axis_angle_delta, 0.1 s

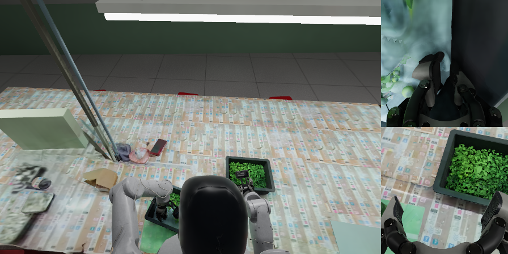R 459 -236 234, 82 14 -56, 16 -99 0, 121. L 312 239 31, -38 14 -91, -86 31 41, 8. Camera -62 32 1298, 67 1 -74, 1 -100 -1

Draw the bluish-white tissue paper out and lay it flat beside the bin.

left position: 0.0 0.0 0.5; rotation: 0.03 0.88 -0.48 0.1; gripper: 0.0
